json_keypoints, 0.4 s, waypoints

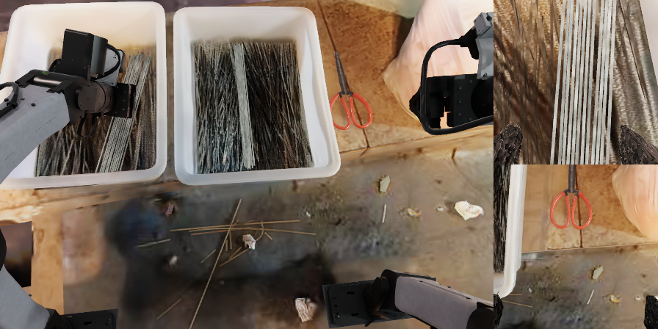R 282 -354 303, 46 0 -89, 1 -100 0, 94. L 461 195 69, 47 -6 -88, -19 -98 -3, 65. Camera 53 -3 743, 33 -9 -94, -10 -99 6
{"right": {"points": [226.7, -354.6, 409.3, 281.9, -297.2, 303.0, 282.5, -411.2, 302.9]}, "left": {"points": [404.7, 203.2, 174.7, 453.1, 153.6, 67.8, 469.3, 237.2, 70.3]}}

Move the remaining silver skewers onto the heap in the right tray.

{"right": {"points": [226.6, -354.6, 409.4, 281.9, -297.2, 303.1, 282.5, -411.2, 302.9]}, "left": {"points": [402.8, 202.6, 168.8, 448.8, 147.6, 63.6, 469.1, 230.8, 63.7]}}
